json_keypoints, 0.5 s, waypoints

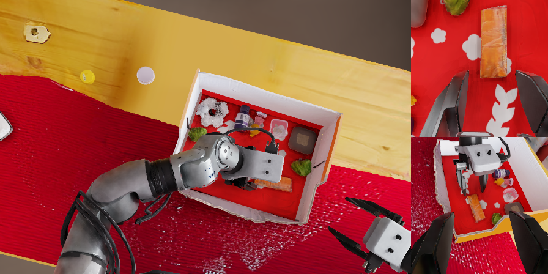R 239 -203 197, 32 78 -54, 95 -29 15, 48. L 293 -67 32, 1 -54 -84, -100 -3 0, 44. Camera 162 3 857, 21 6 -98, 26 -96 0
{"right": {"points": [201.1, -296.0, 262.3, 207.2, -193.0, 192.2, 271.5, -212.5, 202.1]}, "left": {"points": [291.2, -2.6, 133.4, 261.0, -68.2, 32.4, 324.6, -66.2, 32.1]}}

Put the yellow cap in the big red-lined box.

{"right": {"points": [201.1, -295.9, 262.2, 207.0, -192.9, 192.1, 271.7, -212.5, 202.1]}, "left": {"points": [284.7, 35.3, 161.6, 260.1, -56.8, 81.8, 325.0, -50.9, 81.6]}}
